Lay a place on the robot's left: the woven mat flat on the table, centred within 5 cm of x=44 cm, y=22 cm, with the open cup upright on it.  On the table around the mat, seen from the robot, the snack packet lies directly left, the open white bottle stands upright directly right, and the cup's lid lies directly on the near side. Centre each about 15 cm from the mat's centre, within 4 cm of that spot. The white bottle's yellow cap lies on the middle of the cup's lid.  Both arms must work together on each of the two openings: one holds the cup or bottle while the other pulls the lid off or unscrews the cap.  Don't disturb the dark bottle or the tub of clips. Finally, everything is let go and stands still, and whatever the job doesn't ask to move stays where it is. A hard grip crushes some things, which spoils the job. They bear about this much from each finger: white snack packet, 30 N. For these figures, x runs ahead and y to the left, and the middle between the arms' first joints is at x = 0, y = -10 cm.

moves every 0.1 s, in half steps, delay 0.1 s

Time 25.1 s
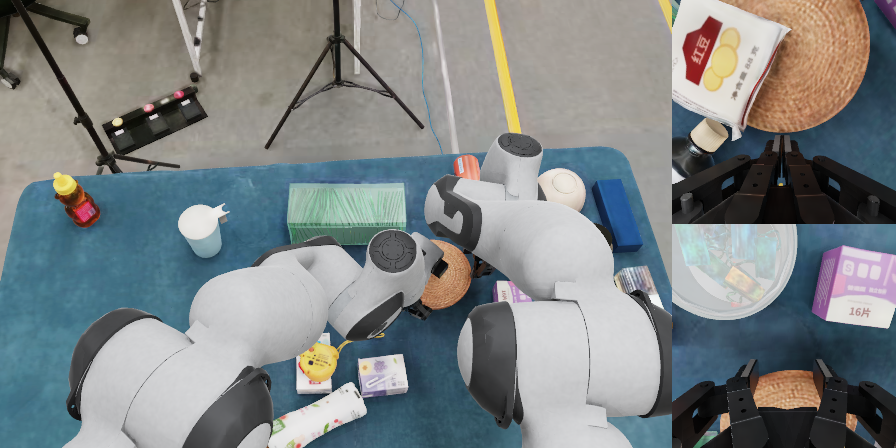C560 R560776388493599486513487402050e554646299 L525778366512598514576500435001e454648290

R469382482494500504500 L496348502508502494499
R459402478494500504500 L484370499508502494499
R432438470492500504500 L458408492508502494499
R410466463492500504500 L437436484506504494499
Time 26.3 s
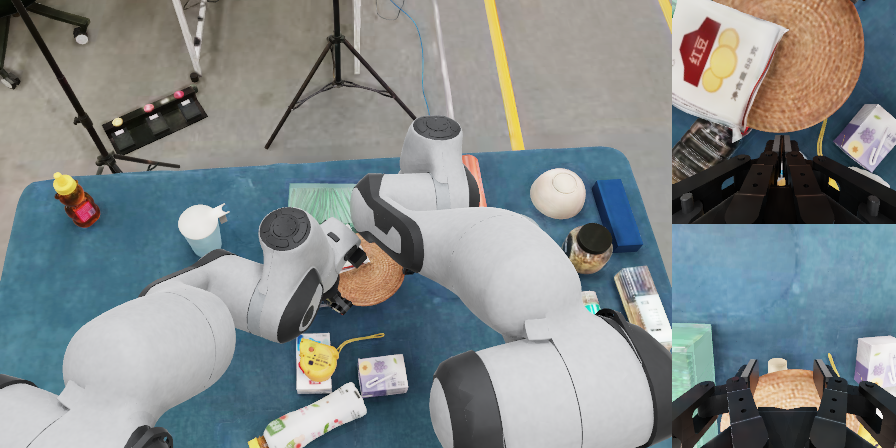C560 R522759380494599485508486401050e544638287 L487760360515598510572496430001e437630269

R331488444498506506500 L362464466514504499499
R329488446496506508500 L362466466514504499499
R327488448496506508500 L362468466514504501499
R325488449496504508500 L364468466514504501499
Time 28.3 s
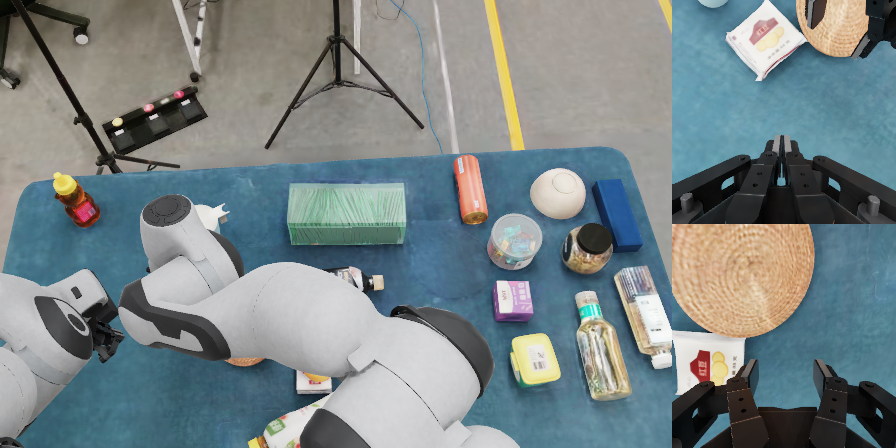C560 R425769351490598484498484401050e511653290 L393764343518597517563502422001e420626256

R493580544 L499616478494500502499
R493572546 L503608482494500502499
R493554546 L503586484
R493540546 L501566484
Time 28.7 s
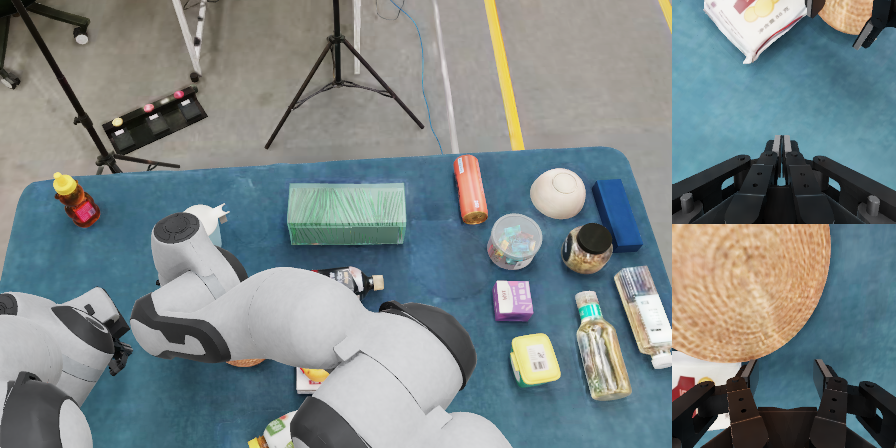C560 R425782351490598483497483402050e508659294 L392780342518597516562501422001e417630270

R493520546 L499540482
R493508546 L497522482
R493500546 L495508480
R495498544 L495502478
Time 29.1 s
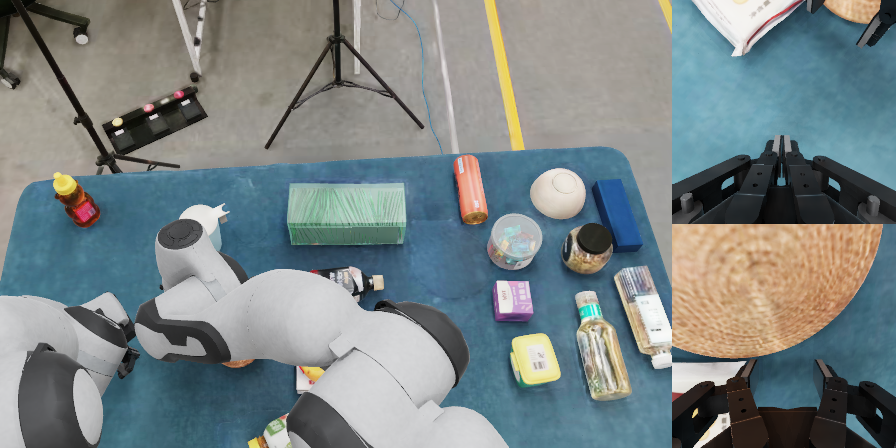C560 R425786351490598483496483402050e507662295 L393786342518597514562500422001e416634277

R495498544 L497502476
R495498544 L497502476
R495498544 L499502476
R496500540 L501500478
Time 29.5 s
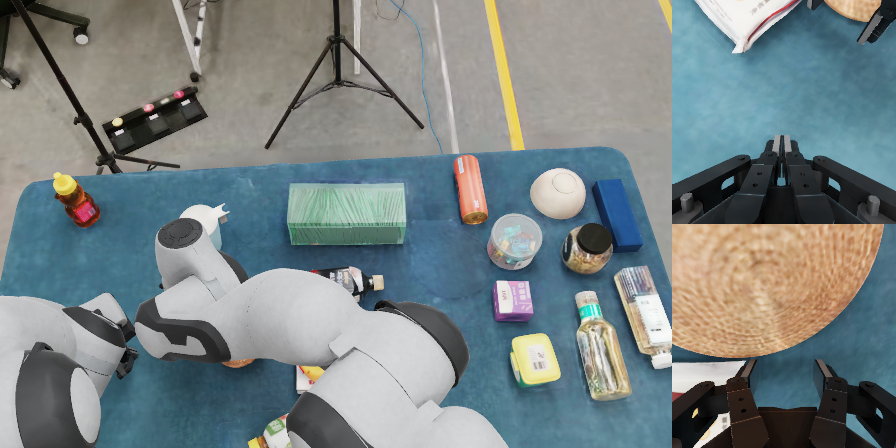C560 R425786352490598484496483401050e507662295 L392787342518597515563500422001e416634278

R496500530 L503498484
R497502516 L505496490
R500500504 L504492496
L502492500
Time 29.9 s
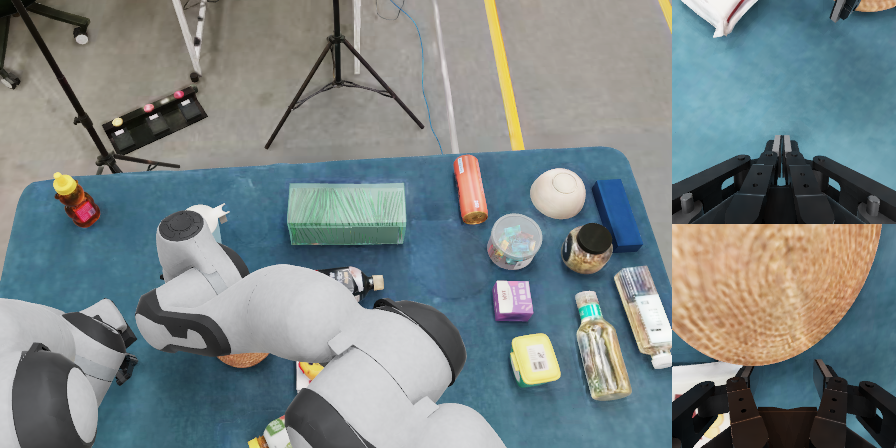C560 R424787357489598486496485401050e506664297 L392788339517598514563500422001e415634277

R502498494 L502490502
R502496494 L502490502
R502496494 L502492500
R502496496 L502494498
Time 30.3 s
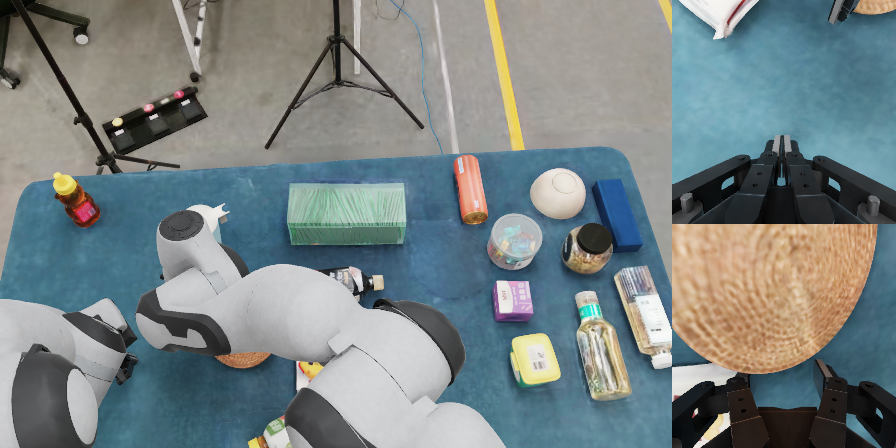C560 R424787357489598486496485401050e506664297 L392787340517597514563500422001e415634277

R502496496 L502498498
R502496496
R500496498
R500496498
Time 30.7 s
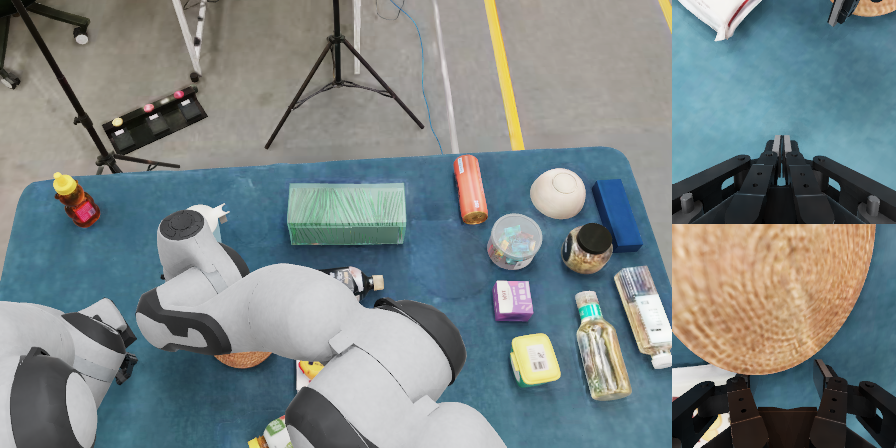C560 R424787357489598485496485401050e507664297 L392787340517597514563500422001e416633276

R500496498
R500496498
hold
R500498498
R502500498 L500506500
R502504498 L500508500
R502506498 L500512500
R502510498 L500516500
R502512498 L500518500
R502514498 L500518500
R504514500 L498518500
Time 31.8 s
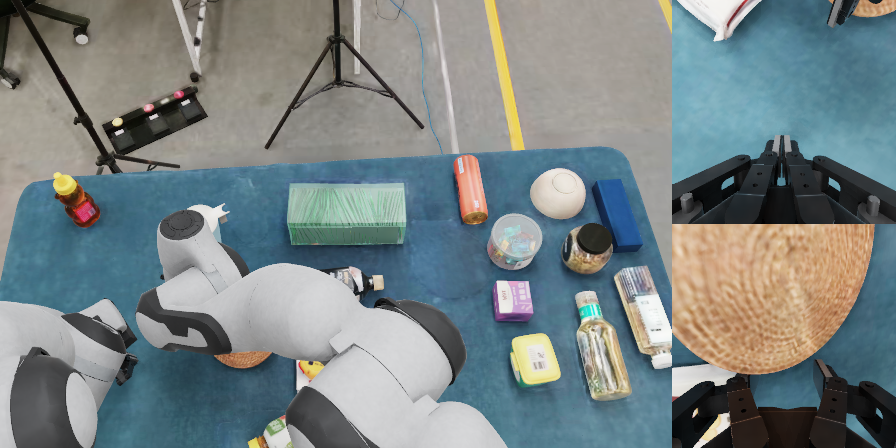C560 R424787356489598485496484401050e507664297 L393787339518597515563500422001e416633276

R504514500 L496518500
R508514502 L490518497
R512514507 L486518495
R513512509 L484516495
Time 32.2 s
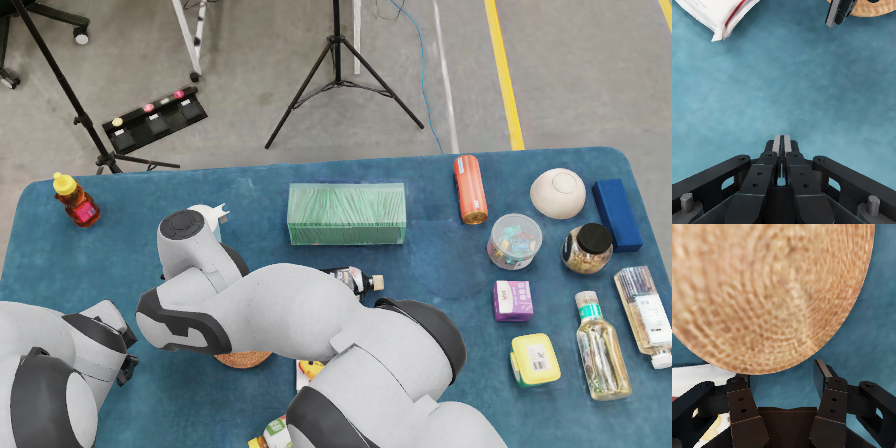C560 R424787357489598485496484401050e507664297 L393787339518597515563500422001e416634276

R515512509 L482514493
R512500505 L486502495
R510486503 L488490497
R508454500 L490462497498500500539
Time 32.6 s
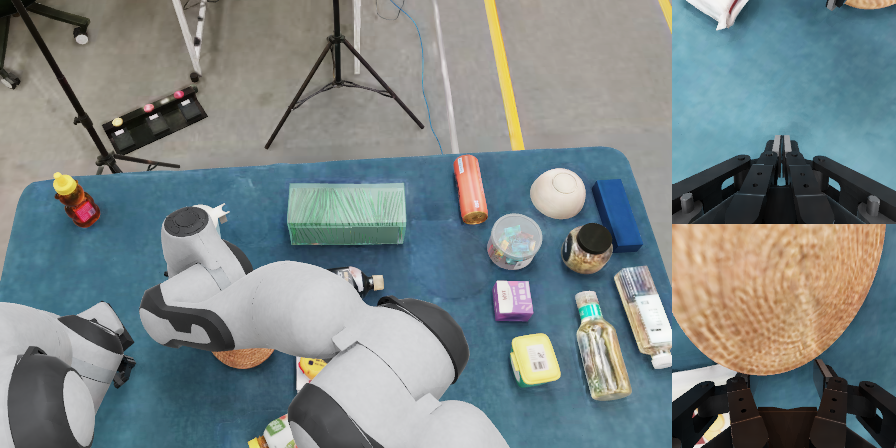C560 R426787358489598485496485401050e507664297 L391787338518597515563500422001e415633276

R508422498 L490434497498502500539
R508392498 L492406498500500500538
R508376498 L498386496500498500526
R508384496 L505388490500498502514
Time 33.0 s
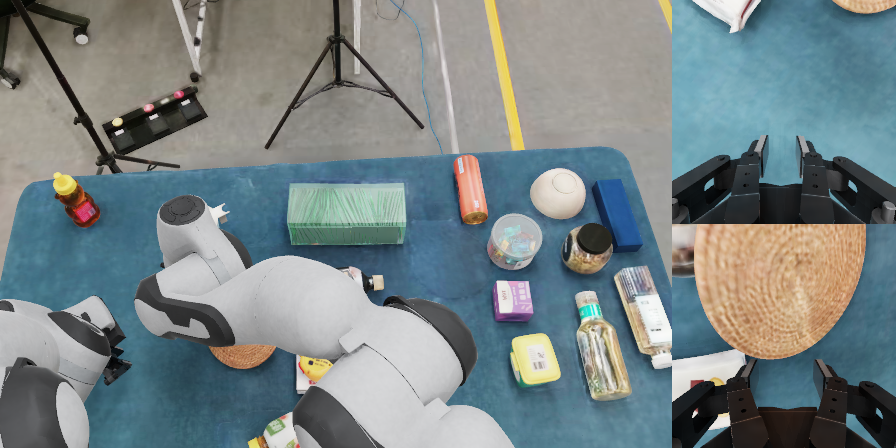C560 R426777359489598485497485401050e509660295 L389781339518597514562500422032e416631271

R508400492 L509398487
R509438490 L509428485
R507468490 L507454484
R505492488 L505478484
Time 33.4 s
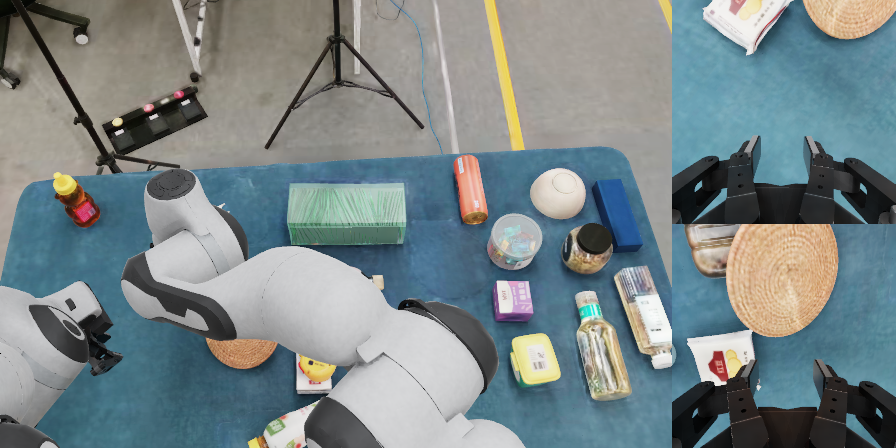C560 R427761360490598486498486401050e512653292 L389767339518597515562501422040e418626258

R503504488 L501492486
R503506488 L501498488
R503504490 L498496492
R503504490 L498496492
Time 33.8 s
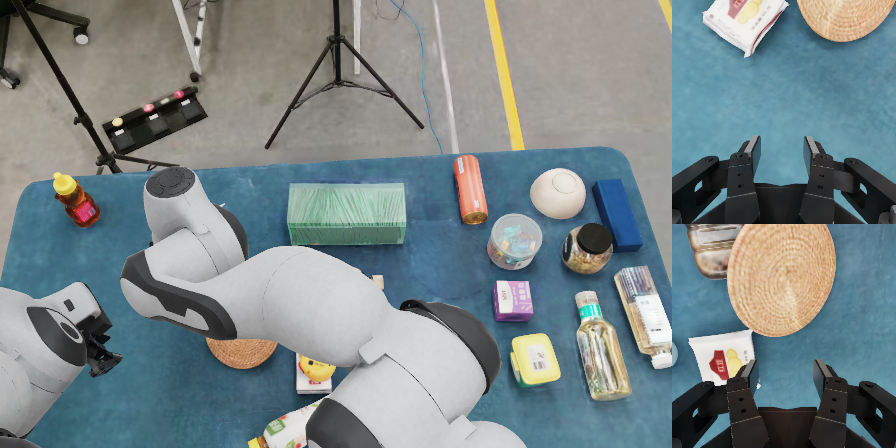C560 R427760360490598486498486401050e513653291 L390766339518597515562501422040e419626255

R503504490 L498494494
R501502490 L500494494
R498500492 L502494496
R498498496 L502494498
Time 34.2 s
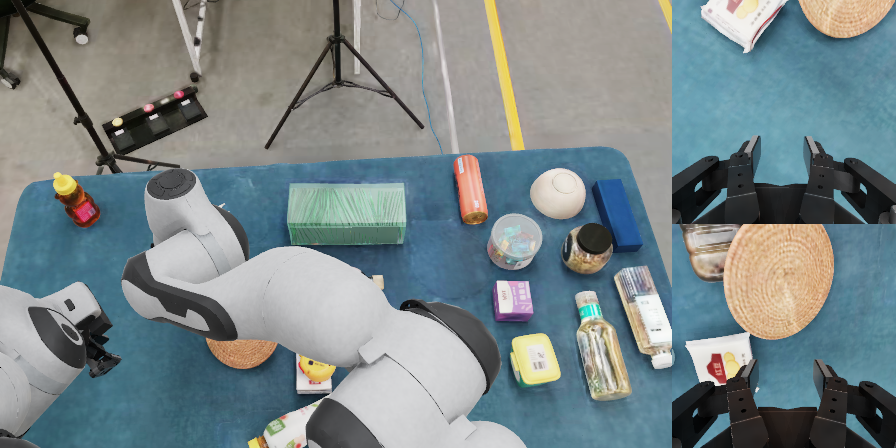C560 R427761359490598485498485401050e513652291 L389766338517598514563500422040e419626255

R498496498 L502496498
R498496500
hold
hold
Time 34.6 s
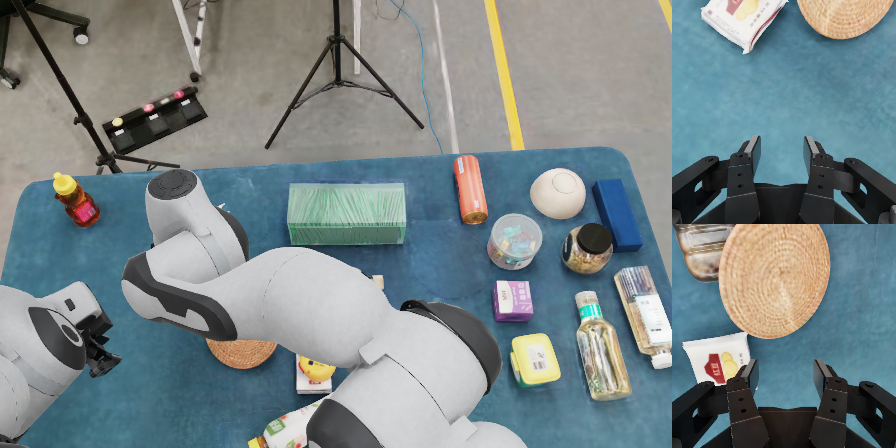C560 R427761358489598485496484401050e513652291 L390765338517598514563500422040e419625254

hold
hold
hold
hold
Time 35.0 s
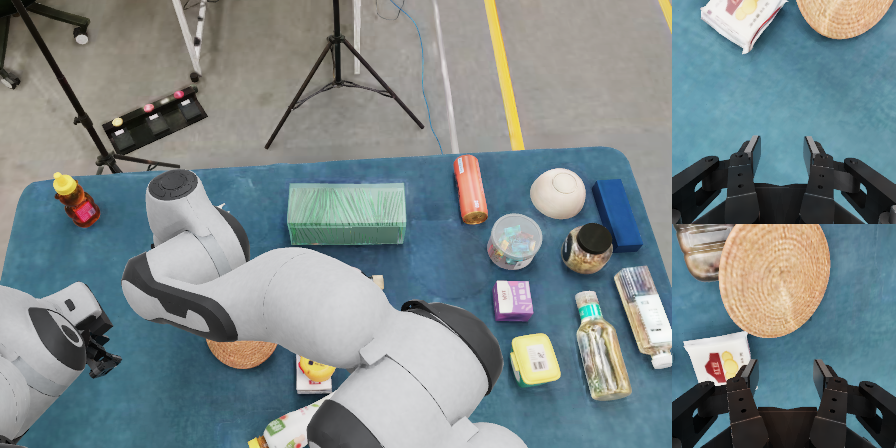C560 R427761358489598485496485401050e513652291 L390765338517598514563500422040e419625254

hold
R506500500500500498474 L498502502500500500460
R510500501500498498474 L498500502500500500460
R538498498504496496477 L498500502500500500461
R566494498506492494493 L498500502500500500476
